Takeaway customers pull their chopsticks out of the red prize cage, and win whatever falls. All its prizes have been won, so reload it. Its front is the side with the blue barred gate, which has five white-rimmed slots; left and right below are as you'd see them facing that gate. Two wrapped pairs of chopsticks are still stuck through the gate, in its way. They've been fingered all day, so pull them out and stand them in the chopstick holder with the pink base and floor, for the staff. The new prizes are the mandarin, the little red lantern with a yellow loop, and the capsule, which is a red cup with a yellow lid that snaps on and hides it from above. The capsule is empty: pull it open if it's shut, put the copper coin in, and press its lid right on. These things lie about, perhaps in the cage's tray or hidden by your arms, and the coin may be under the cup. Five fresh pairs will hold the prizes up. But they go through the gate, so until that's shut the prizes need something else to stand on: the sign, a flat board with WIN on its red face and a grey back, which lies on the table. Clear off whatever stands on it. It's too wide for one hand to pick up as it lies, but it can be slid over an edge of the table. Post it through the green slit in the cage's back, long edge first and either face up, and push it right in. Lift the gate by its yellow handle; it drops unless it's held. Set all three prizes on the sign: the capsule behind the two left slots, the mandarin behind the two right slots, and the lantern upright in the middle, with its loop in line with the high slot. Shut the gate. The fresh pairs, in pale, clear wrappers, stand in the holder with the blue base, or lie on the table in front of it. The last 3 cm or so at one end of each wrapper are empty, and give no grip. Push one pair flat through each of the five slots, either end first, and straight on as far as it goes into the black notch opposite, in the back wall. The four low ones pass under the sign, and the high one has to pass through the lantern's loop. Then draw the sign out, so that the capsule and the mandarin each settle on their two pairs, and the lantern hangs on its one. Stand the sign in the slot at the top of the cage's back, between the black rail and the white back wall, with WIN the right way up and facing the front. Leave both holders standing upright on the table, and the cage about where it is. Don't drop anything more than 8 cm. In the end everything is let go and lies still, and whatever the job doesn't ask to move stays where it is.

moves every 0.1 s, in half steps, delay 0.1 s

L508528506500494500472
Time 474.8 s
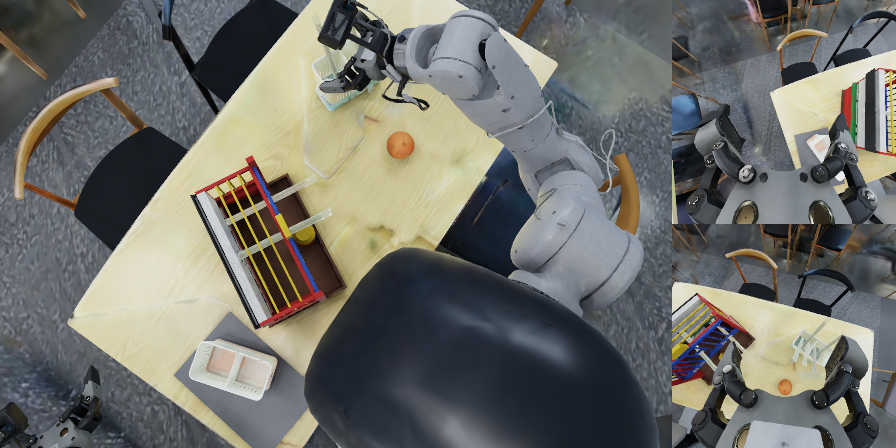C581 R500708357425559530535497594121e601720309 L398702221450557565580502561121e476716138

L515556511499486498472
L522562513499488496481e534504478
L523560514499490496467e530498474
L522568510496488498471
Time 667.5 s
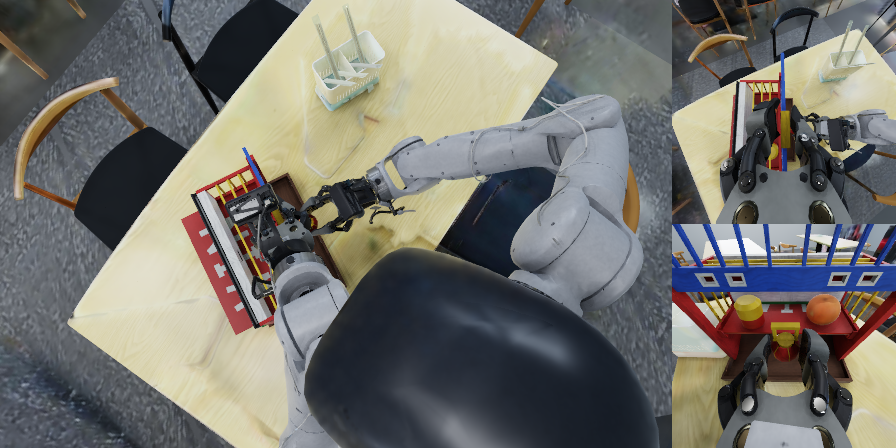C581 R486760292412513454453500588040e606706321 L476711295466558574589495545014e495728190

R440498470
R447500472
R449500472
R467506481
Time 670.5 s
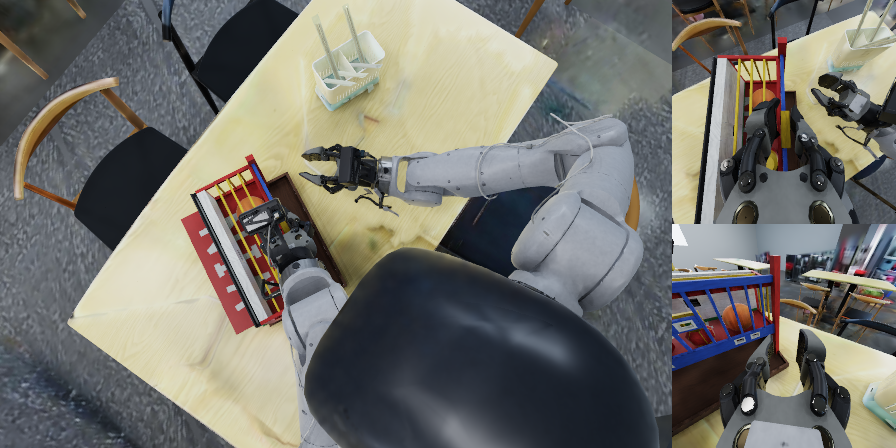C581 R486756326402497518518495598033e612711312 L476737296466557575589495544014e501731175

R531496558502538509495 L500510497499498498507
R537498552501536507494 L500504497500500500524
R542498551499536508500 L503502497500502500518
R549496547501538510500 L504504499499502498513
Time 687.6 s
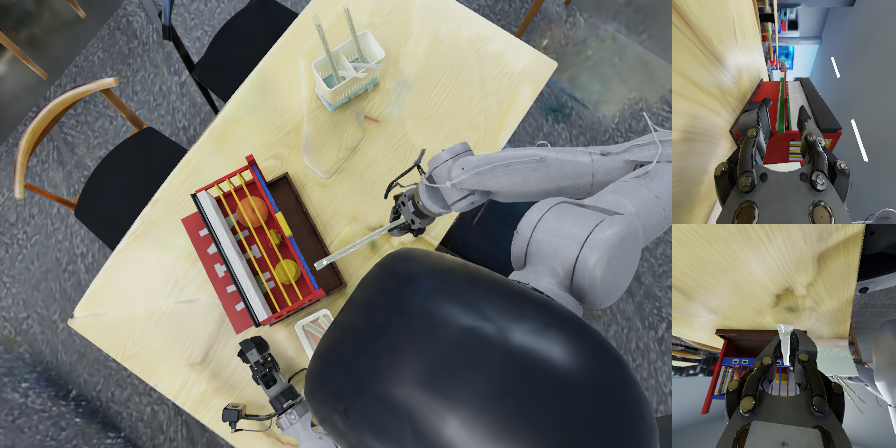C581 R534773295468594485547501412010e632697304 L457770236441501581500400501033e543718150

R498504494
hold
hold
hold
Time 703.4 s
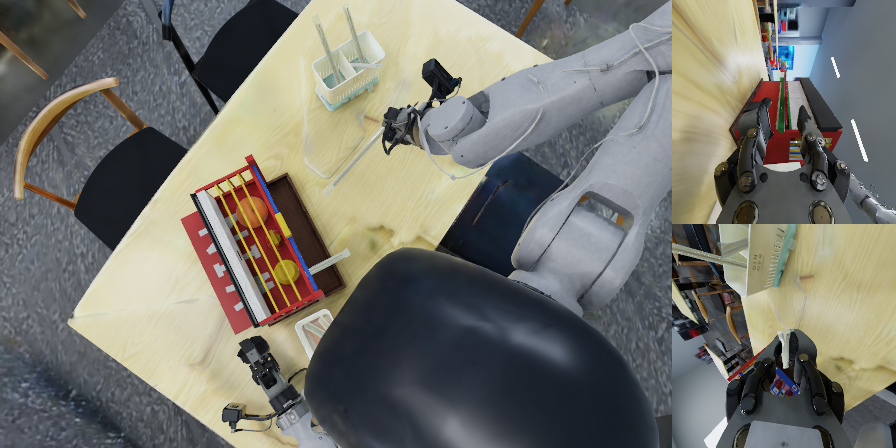C581 R529753341462586534572551453009e614648330 L457770236441501581500400501033e543718150

R514544449465518496500
R511542443465518496500
R506540437465518496500
R501526459479512497500
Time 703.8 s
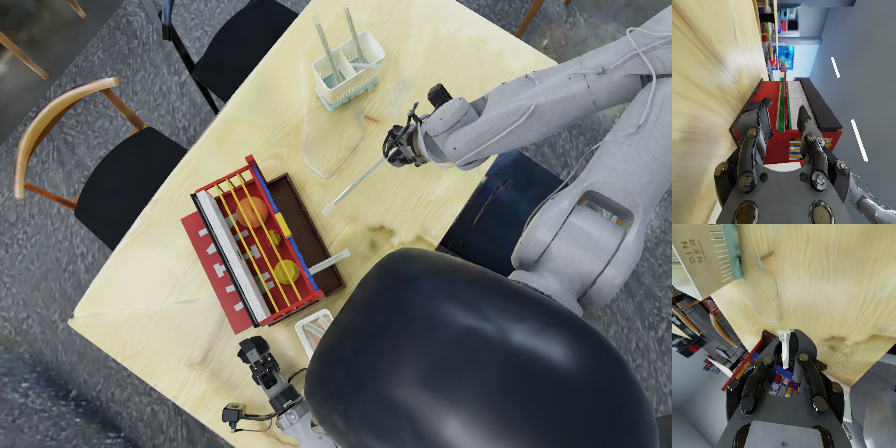C581 R532761331467593518567536435009e616654330 L457770236441501581500400501033e543718150

R497522457480512499500
R497526442476514497500
R497524444479512497500
R493524443479514500500
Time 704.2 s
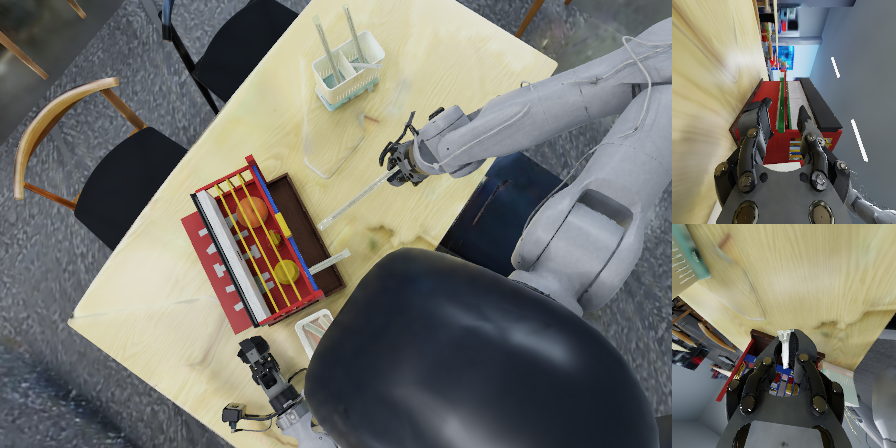C581 R532766321471595507561524425009e617664330 L457770236441501581500400501033e543718150

R494524441477516498500
R494524441477514498500
R494514466486508499500
R496512471489506499500
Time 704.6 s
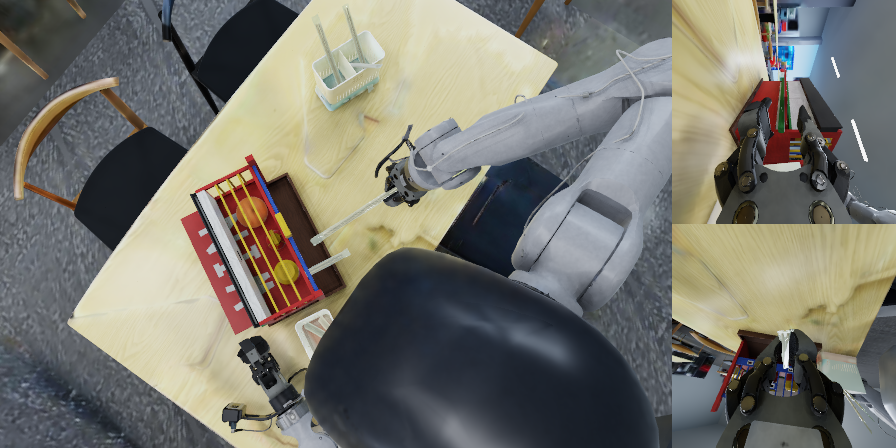C581 R531770310472596495554511416009e619675327 L457770236441501581500400501033e543718150

R498512473489508499500
R496512471489508499500
R499510477492506499500
R499508480493506498500
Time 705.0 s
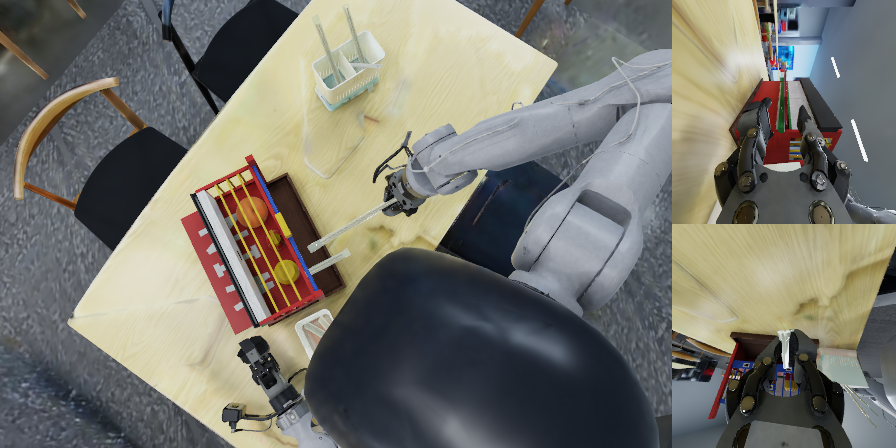C581 R531772306473596491550506414009e620679326 L457770236441501581500400501033e543718150

R500508484494504500500
R497506487494504500500
R499506490
R498506489494502500500
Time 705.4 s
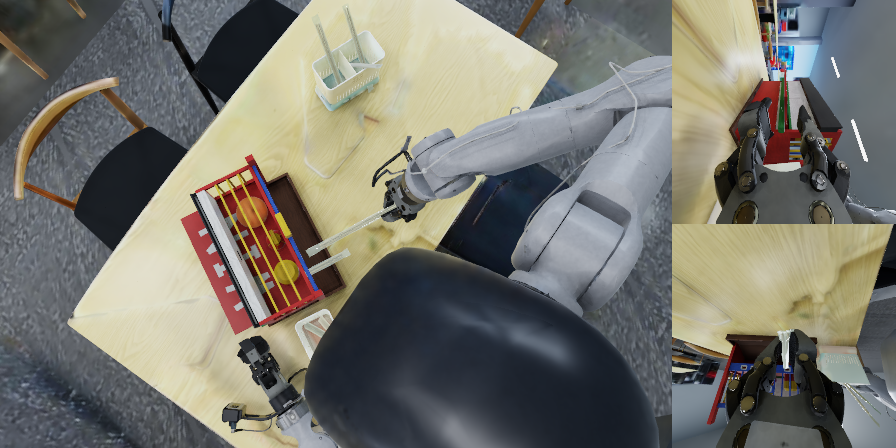C581 R531773302473596488548502412009e620682325 L457770236441501581500400501033e543718150

R498504489494504500500
R498504491
R499502496
hold
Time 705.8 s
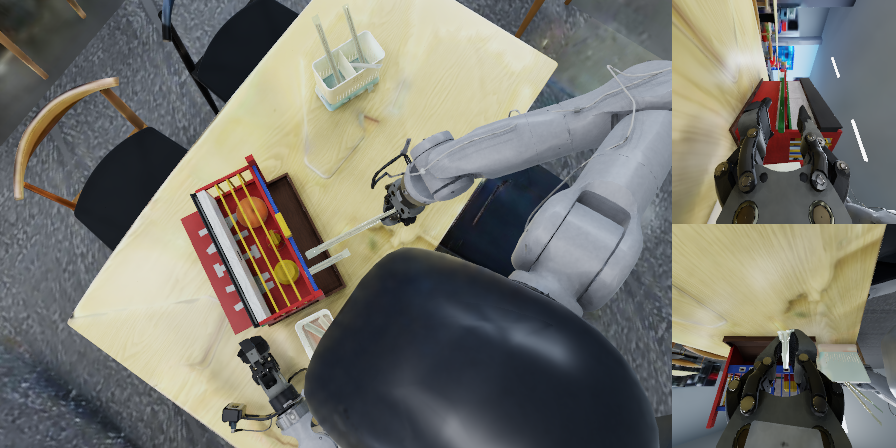C581 R531774301474595486546500411009e620685324 L457770236441501581500400501033e543718150

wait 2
R485500492500500503500
R471500482498498504500
R474498483
R480498489
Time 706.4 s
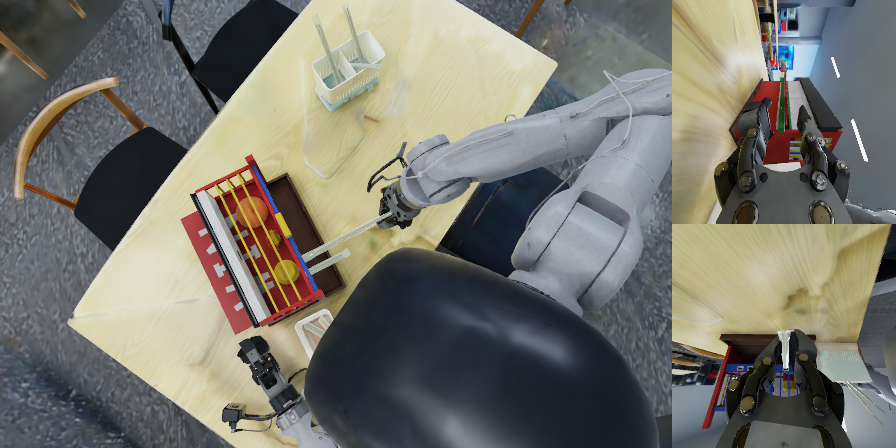C581 R527774298472595485547500412009e619689323 L457770236441501581500400501033e543718150

R482500492
R482500492
R483500493
R488500495
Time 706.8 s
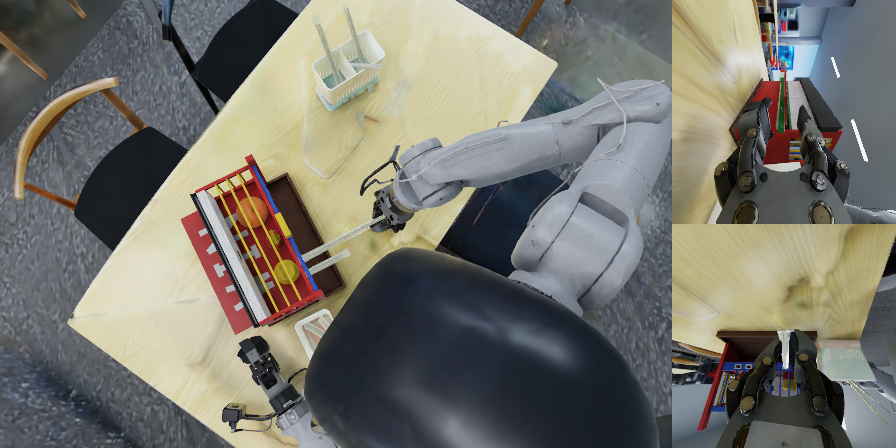C581 R525774297472595485547500412009e618694322 L457770236441501581500400501033e543718150

R489500494
R492500494
R493500495
R492500497
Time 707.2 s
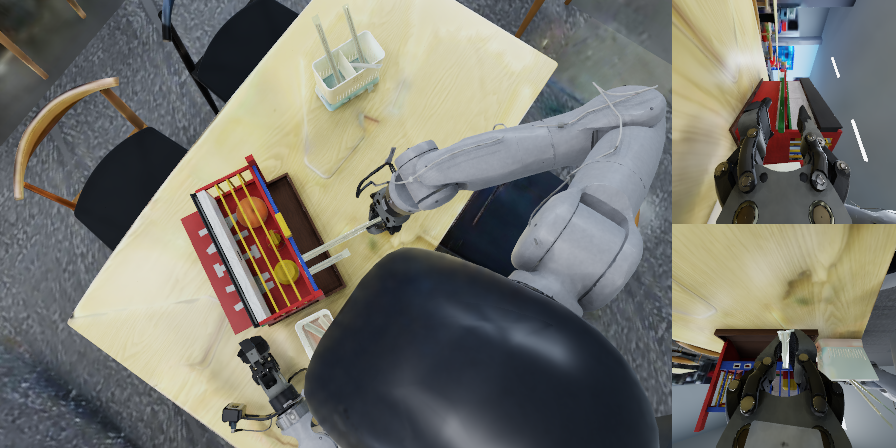C581 R523774296472595485547500412009e617696321 L457770236441501581500400501033e543718150

R492500497
R492500497
R495502497
R492502497
